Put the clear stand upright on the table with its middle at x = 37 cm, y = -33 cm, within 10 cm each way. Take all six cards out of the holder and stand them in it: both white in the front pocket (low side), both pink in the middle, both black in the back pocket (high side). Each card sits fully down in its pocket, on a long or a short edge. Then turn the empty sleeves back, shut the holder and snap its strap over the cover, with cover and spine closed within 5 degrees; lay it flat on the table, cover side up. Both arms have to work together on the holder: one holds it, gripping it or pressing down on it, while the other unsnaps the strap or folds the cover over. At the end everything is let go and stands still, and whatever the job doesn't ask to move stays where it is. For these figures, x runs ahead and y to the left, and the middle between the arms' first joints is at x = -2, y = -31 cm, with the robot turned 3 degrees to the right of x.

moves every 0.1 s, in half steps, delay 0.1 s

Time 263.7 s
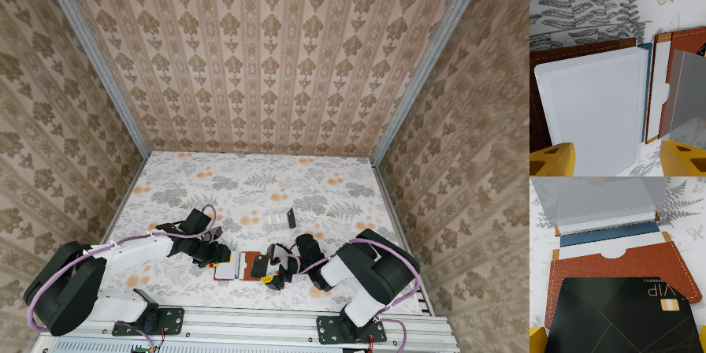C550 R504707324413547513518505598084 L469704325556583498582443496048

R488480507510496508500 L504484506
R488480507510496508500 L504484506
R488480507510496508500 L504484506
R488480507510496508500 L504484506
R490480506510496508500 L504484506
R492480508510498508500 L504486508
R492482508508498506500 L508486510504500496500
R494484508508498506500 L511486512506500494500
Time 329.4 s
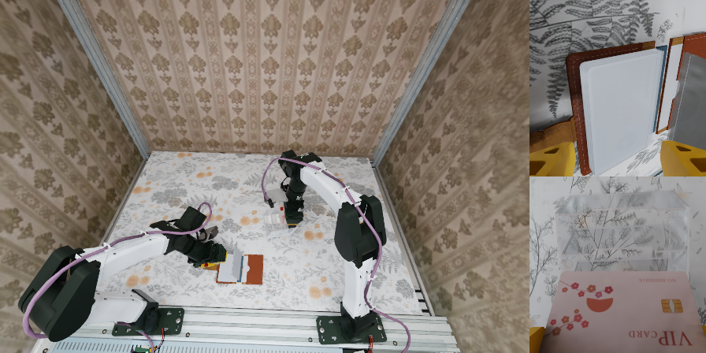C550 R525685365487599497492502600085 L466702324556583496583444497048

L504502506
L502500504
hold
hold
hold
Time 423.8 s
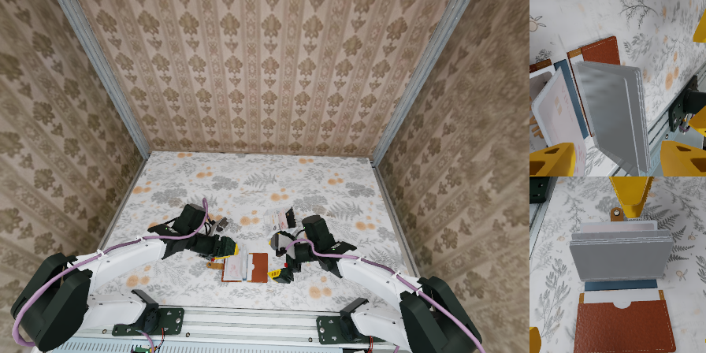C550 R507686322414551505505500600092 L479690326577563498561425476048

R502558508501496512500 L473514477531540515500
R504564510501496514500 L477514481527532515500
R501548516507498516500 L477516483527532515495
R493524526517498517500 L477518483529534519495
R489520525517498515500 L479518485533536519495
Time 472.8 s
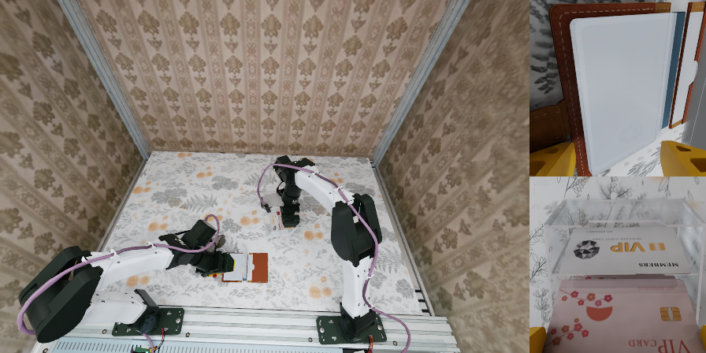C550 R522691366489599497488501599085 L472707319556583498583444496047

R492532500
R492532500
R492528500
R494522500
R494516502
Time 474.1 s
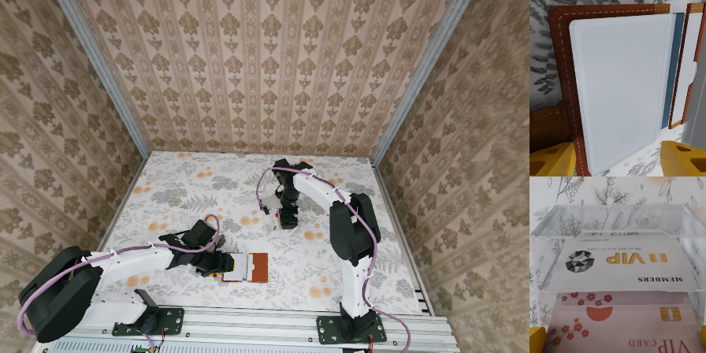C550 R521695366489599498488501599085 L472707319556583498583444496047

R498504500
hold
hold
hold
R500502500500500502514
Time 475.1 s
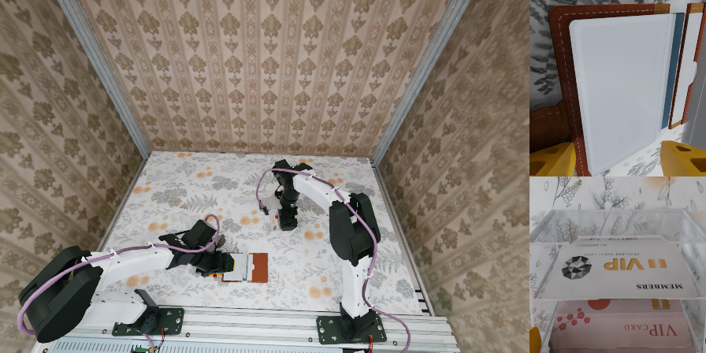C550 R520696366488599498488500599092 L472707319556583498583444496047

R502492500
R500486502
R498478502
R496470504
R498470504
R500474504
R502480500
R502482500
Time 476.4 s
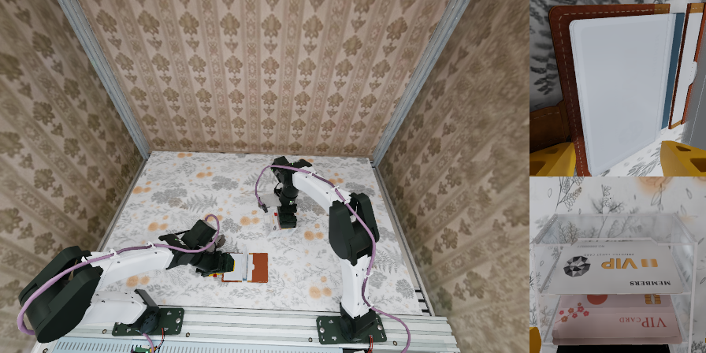C550 R519692366486599497488501599092 L472707319556583498583444496047

R504454500499500516500
R506456502501500514500
R510456504504500510500
R510458506506500508500
R510458506506498506500
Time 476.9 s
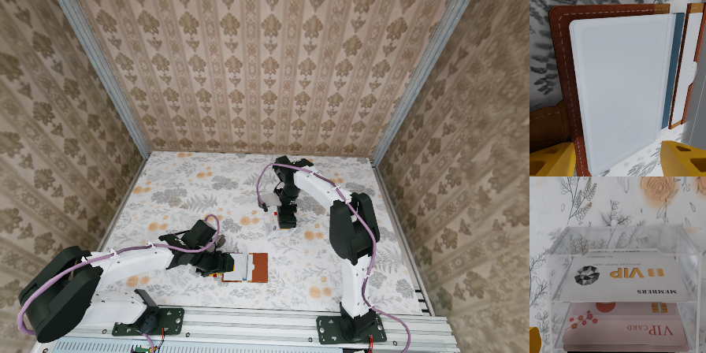C550 R518692365481598494489504599092 L472707319556583498583444496047

R510458506506498504500
R510458508508498504500
R512458507508500504500
R510460508508500504500
R510460508508498504500
R510458508508500504500
R510458508508500504500
R510460508508500504500
R510460508508498504500
R500500500500500500500
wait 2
R504498502
R504498502 L504500500
R504498502 L508500500
R504498502 L510500500
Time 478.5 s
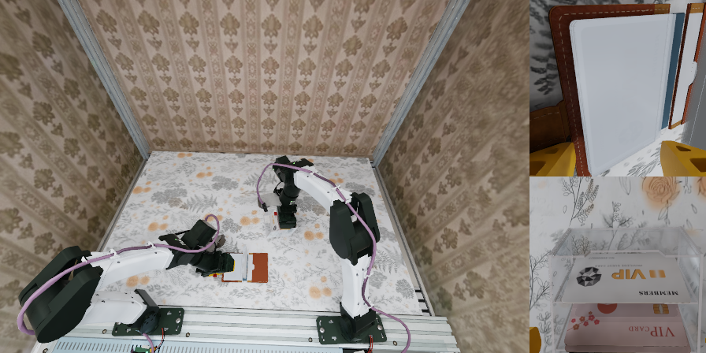C550 R518692365481598494489504599092 L472707319556583499583444496047

R504498502 L514500499
L516502501
L516502501
L514500503
L512498503
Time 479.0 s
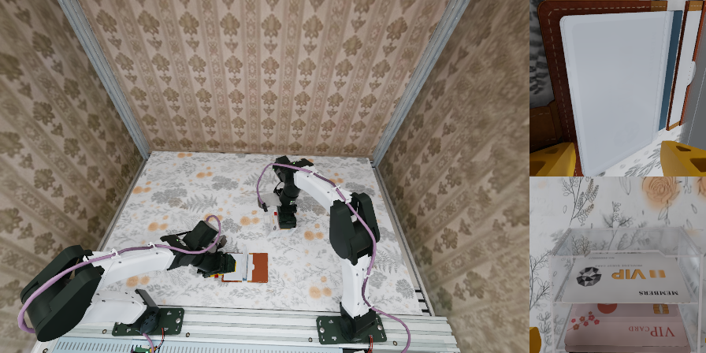C550 R518692365481598494489504599092 L473707318556583499583444497047

L512498503
L512498503
L512498503
L512498503
L512498503
L512498503
L512498503
L512498503
L510498504
L510498504
L510498504
R500494500 L514492503502502496500
R500488500 L518486503502502494500
R500484500 L522476503501502488500
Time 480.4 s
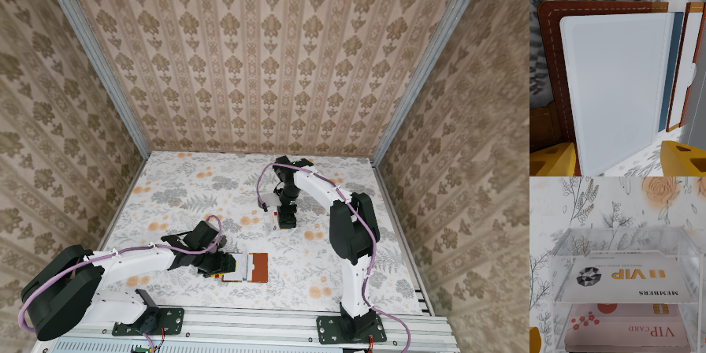C550 R518692365481598494489504599092 L474707318555583499583445498047

R500478500 L524468503501502482500
R500472500 L526454503501502470500
R498466502 L528442503500504458500
R498458502 L532434507500504448500
R498454500 L534434508498504446500
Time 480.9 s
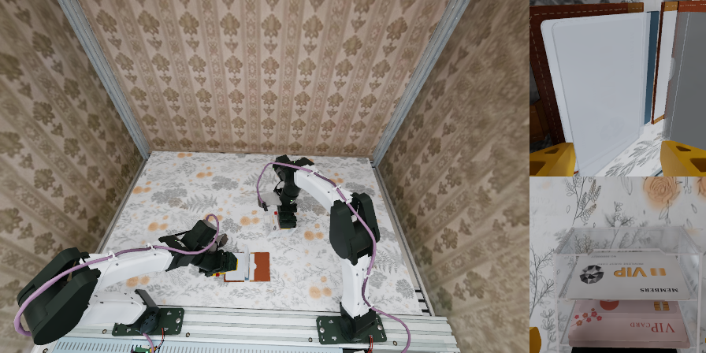C550 R518690365481598493489505599092 L477702319565576500576435498047

R495450482502508510500 L540438508498506452500
R490446466503516520500 L546438510500506460500
R487442445506522534500 L547444512501506470500
R479436439510526544500 L547452516499506478500
R471444439512522553500 L537462514499504484500
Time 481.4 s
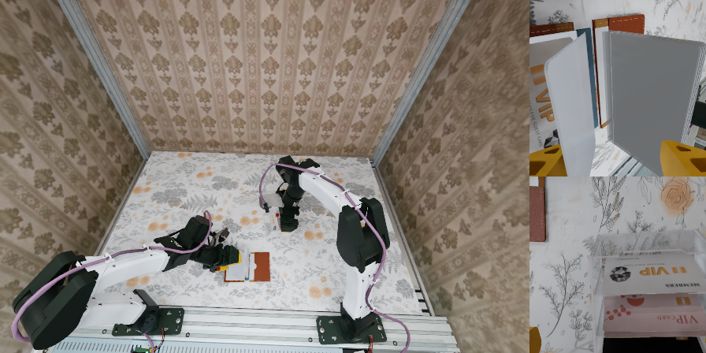C550 R519685355472596493495506600092 L482697322577563500563423499047

R464456446511516560500 L531464511501506486500
R460468446511510562500 L520468503501506488500
R456470446511506564500 L518472501501506488500
R454466446513504565500 L518472501502506490500
R454460446513504567500 L518472501502506490500
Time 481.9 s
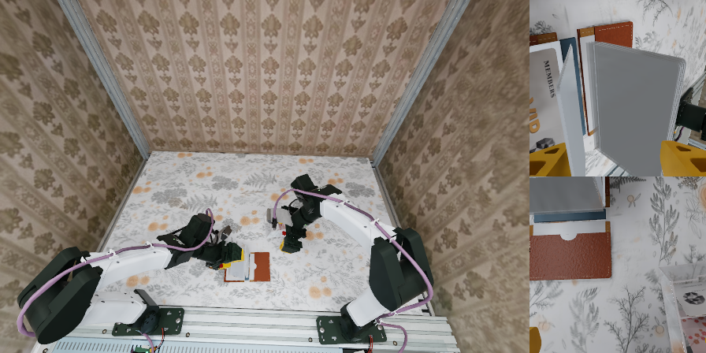C550 R517684340447584495500506600092 L484696323578562500562422500047

R456468454513504563500 L516472501502506490500
R460476466513502555500 L516474503502506490500
R463480480512502548500 L516474503502506490500
R467482489514502539500 L516474503502506490500
R470480495513500531500 L516474503502506490500
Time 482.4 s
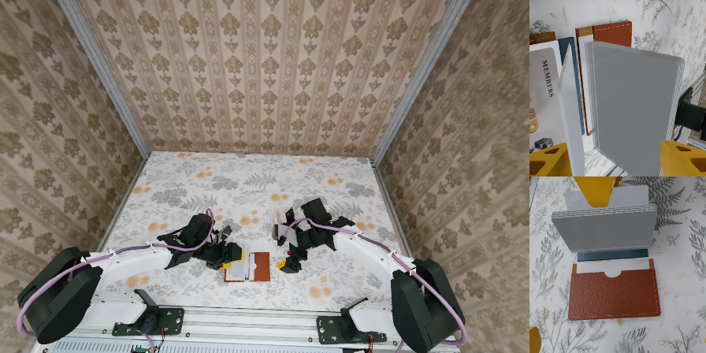C550 R513686327425566497502506600092 L484695323578562499562422500047

R474480499513500527500 L516474503502506490500
R476478501513500523500 L512478501502504492500
R478482499513498519500 L508486500502504494500
R480480497513498519500 L504494498
R478482495511498518500 L502496500
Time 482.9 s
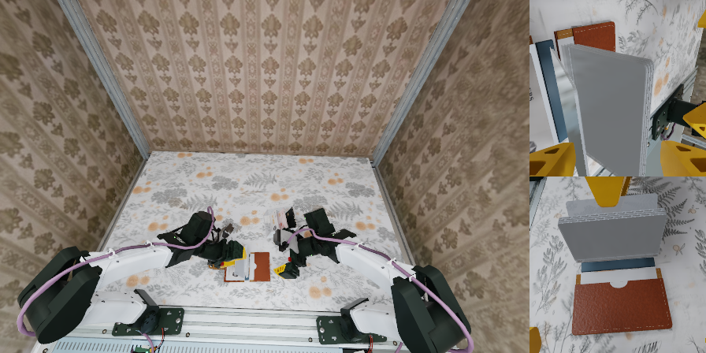C550 R512688325419559500503505600092 L486693323581559498559419498047

R480484493511496518500 L502496500
R480478497511496516500
R482474503511496514500
R482472505511496512500
R484474503511496512500
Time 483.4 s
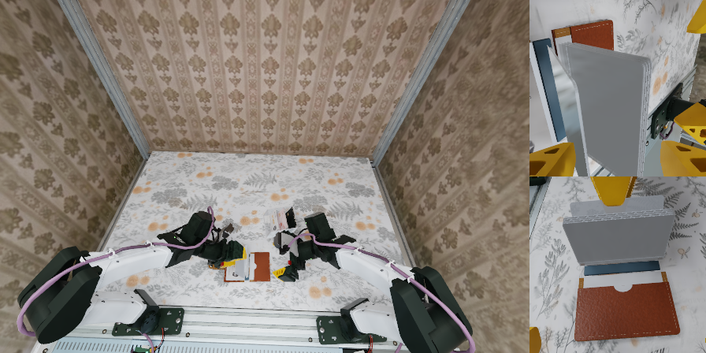C550 R511690324417556500503504600092 L486693323581559498559419498047

R486474503508498510500
R486476501508498510500
R486476501508496510500
R486478501508496508500
R486478501508496508500
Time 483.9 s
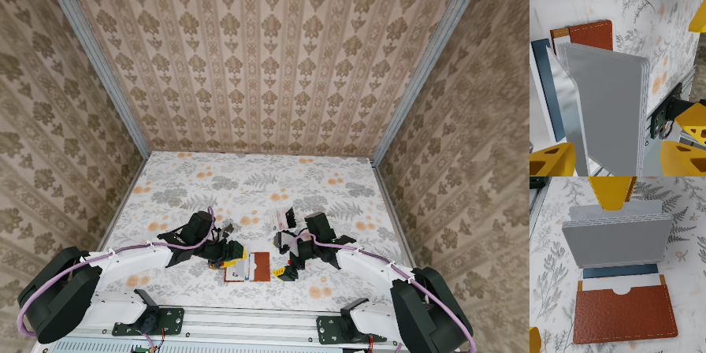C550 R511689324416555501504504600092 L486692323581559498559419498047

R486478501508496508500
R486478501508496508500
R486478501508496508500
R486478501508496508500
R488480503508498508500
R492484504506498506500
R496492504
R498496502
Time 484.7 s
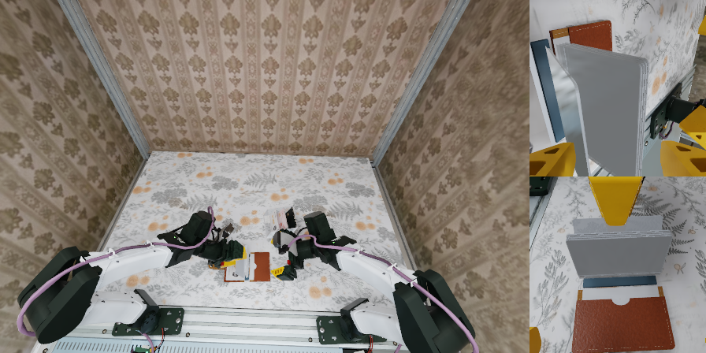C550 R509687324415552501502501600092 L486692323581559498559419498047

R498496502
hold
R498496502
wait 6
L506498502
L512498501500498500500
L514498501
L516500503498494502500
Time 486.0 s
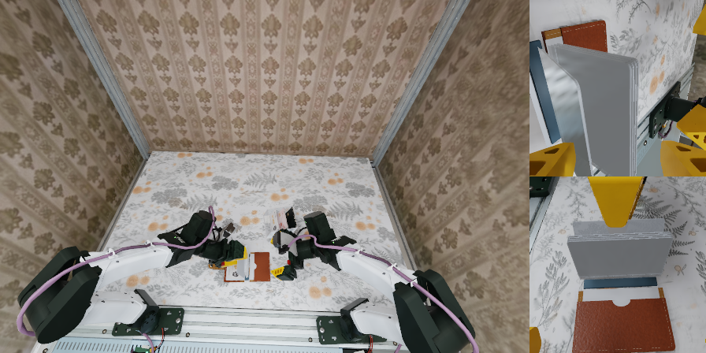C550 R509687324415552501502501600092 L487691323582558497558418496047

L514504507496490502500
L513506511496490504500
L507510514496488506500
L503512514496488506500
L499514512496490506500
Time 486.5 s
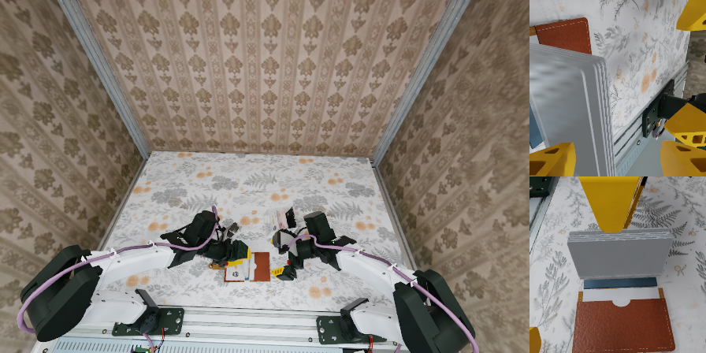C550 R509687324415552501502501600092 L490690322583556497556417495047

L497514512496490506500
L496516510496490506500
L496514510498490506500
L496514510498490506500
L494516510498492508500
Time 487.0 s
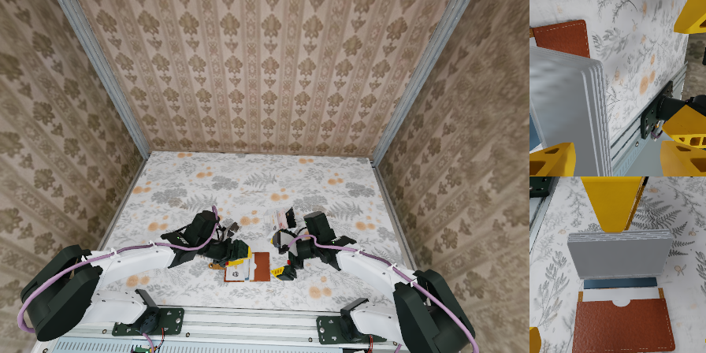C550 R509687324415552501502501600092 L490689323583556497556417496047

L494516508496492508500
L494516508496492508500
L494516508496492508500
L494518508496492508500
L494518508496492508500
L494518508496492508500
L494518508496492508500
L494518508496492508500
L494514506496492506500
L496508504496494504500
L496506502
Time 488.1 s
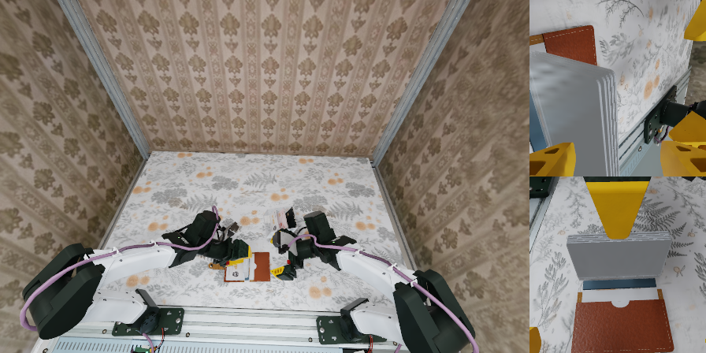C550 R509686324415552501502500600092 L490691324582558499558418497048

L498504500
L498504500
L498504500
L498504500
L498504500
L498504500
L498504500
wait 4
L476494499
L452488500
L444486497504504502500
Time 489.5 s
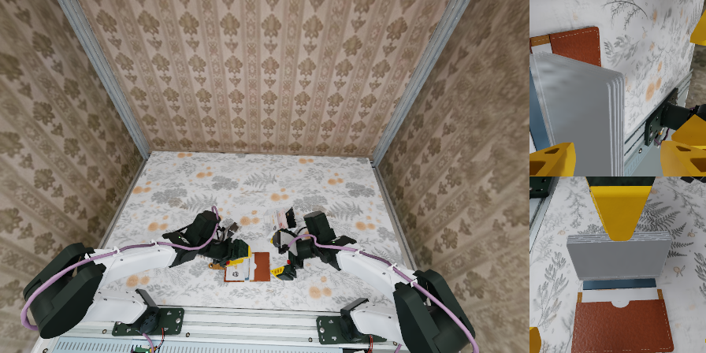C550 R509686324415552501502500600092 L488692325580559501559420501048

L449482486508512500500
L463492474516526505500
L469500471522536509500
L473500475531542511500
L475498481537544510500
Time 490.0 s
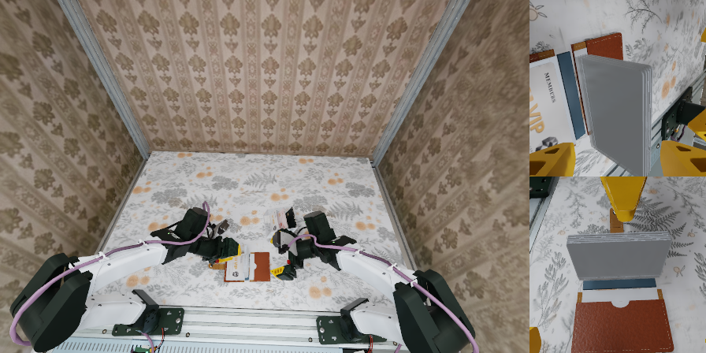C550 R509686324415552501502500600092 L480691326577564501563424487048

R502530502500500506500 L479500483537544510500
R504560506501498512500 L481504483537542512500
R508576504497498514500 L483506487531534511500
R510584498494498510500 L483510489533534513495
R506566502501498512500 L484512491535536516495
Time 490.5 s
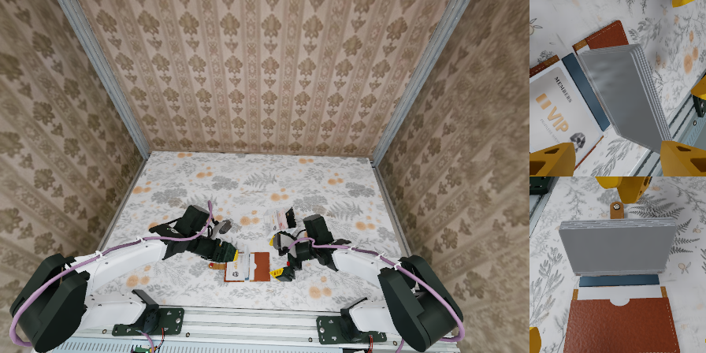C550 R509695325412548499500503600092 L478691325573568498562433459046

R500554502504498510500 L484512493539538518495
R502554500 L486514491539540518500
R504538496 L485518487537542520500
R508526494 L485520487535544520500
R510520490 L487518489529544521500
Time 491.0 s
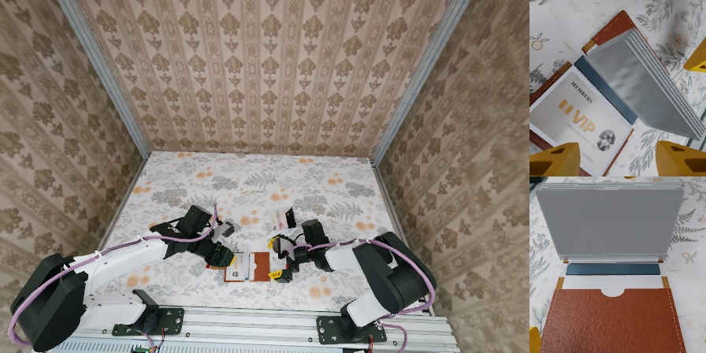C550 R507700326410543499498498600092 L476693325567574500557449435042

R511524485494502496500 L487520489525544523500
R513526483490502496500 L489522486523544523500
R513528481490502494500 L487522485521544525500
R515528483490504494500 L487524483521544525500
R513528481490502494500 L487524483519542525500
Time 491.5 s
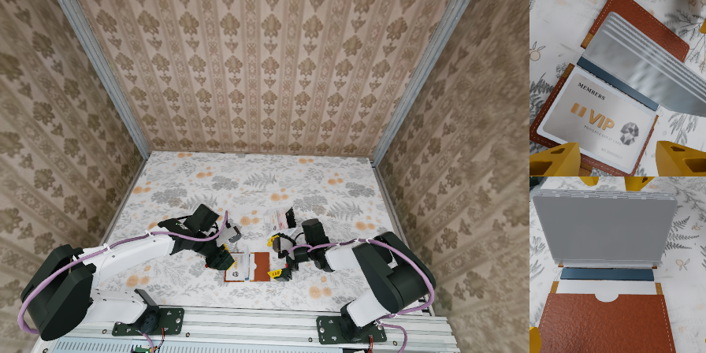C550 R507699327409542500498496600092 L476695325557582498544467416042

R515528483490504494500 L487524483519542525500
R515528483490504494500 L485524483519542525500
R515528483490504494500 L485522485519542525500
R515528483490504494500 L485522485519542525500
R515528483490504494500 L485522485519542525500
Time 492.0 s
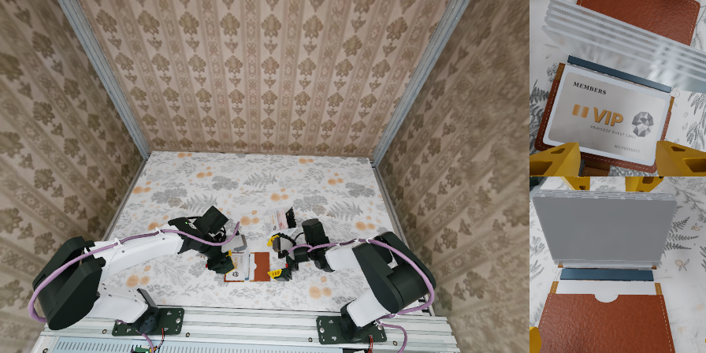C550 R507700327409542500498496600092 L477699324546589498526484405042

R511524485490502496500 L485522485517542525500
R508518494494502496500 L483522487517542525500
R506510500 L485520489517540525500
R504506500 L486518491511530522500
R504506500 L488514493507520516500
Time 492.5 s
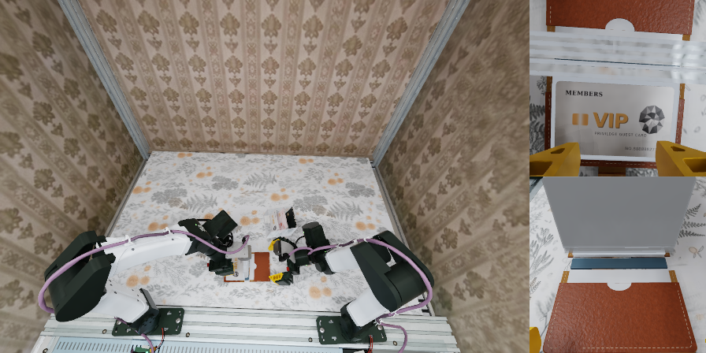C550 R508702325410543499498499600092 L477702324535594500504499400042

R504506500 L488514493501510512500
R504506500 L490512490498508508500
R504506502 L494512490496506508500
R504506502 L494510492496506506500
R504506500 L496510492496506506500
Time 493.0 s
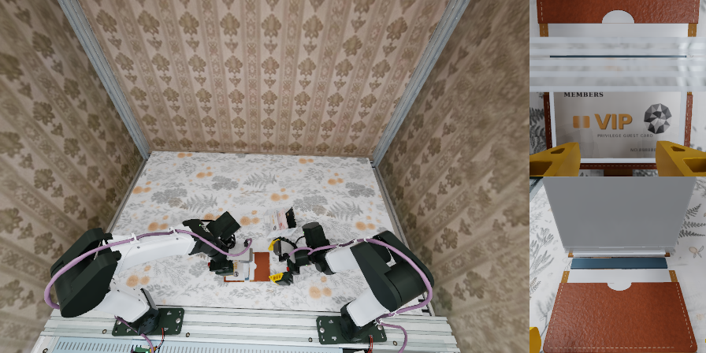C550 R508702325410543499498499600092 L477704324532595501500501400042

R504506500 L496510492498506506500
R504506502 L498508494498506504500
R504504502 L500508496498506504500
R504504502 L502508496498506502500
R504504502 L504508498
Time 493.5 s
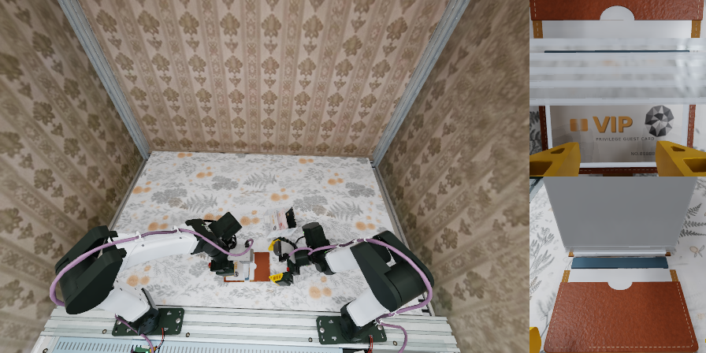C550 R508702325410544499498499600092 L477705324530595500500500400042

R504504502 L504508498
R504504502 L506508500
R504504502 L504504498
R502504500 L502502496
R502504500 L500500496
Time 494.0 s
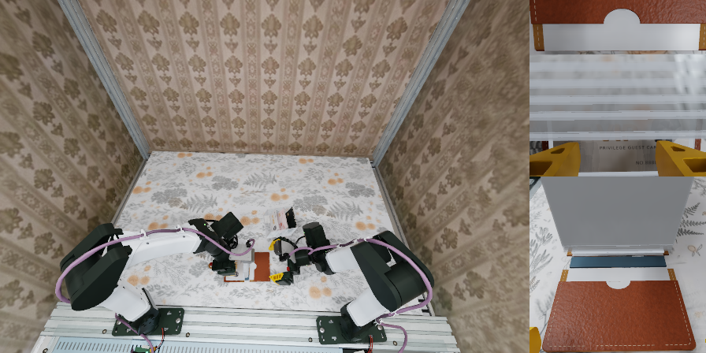C550 R508702325410544499499499600092 L478706325530596500500500400042

R502504498 L500502494
R502504498 L500500494
R502504498 L500502494
R502504500 L500502494
R502504498 L500502494
R502504498 L500502494
R502504498 L500502494
R502504498 L500502494
R502504500 L500500494
L498500496
L498500496
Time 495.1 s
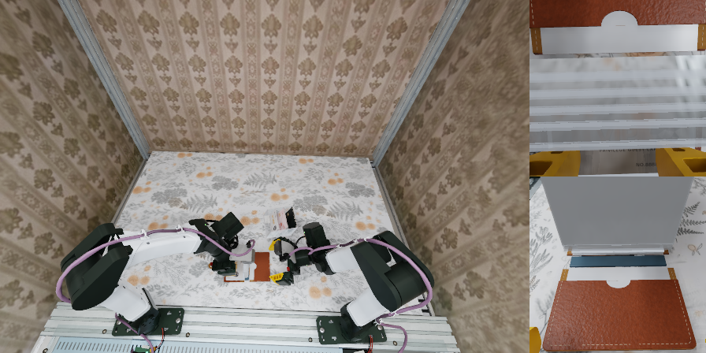C550 R508702325410544499499499600092 L478706325530595500498500400042

L498500496
L498500496
L498500496
L498500496
L498500496
L498500496
L496502494
L496502496
L498502496
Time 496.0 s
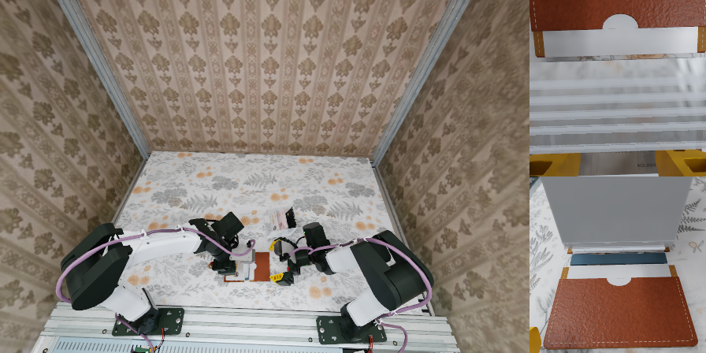C550 R509703325410544499499500600092 L479706325530595500497501400042

L498502496
L498502496
L498502496
L498502496
L498502496
L498502496
L498502496
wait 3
R496504500 L498508496
R494508500 L498516496
R494508500 L496516496
R492504502502498502500 L496522494
R490504504 L498522496500498500500
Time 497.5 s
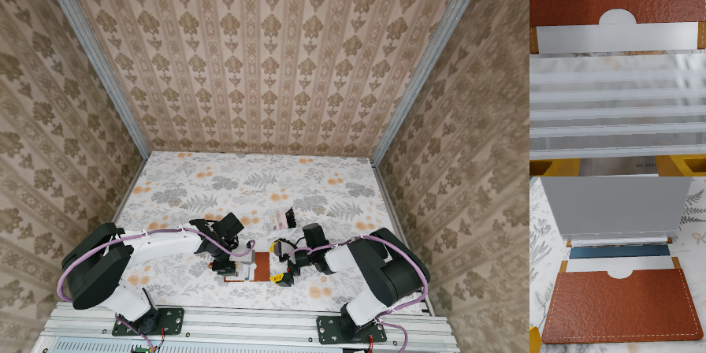C550 R509705325411545499500502600092 L478707325529596499497499400042

R490502504504498504500 L500520498
R490496504506498504500 L500522498
R490490506506498506500 L502522502
R490490504506498506500 L500522502
R490490504506498504500 L500520500
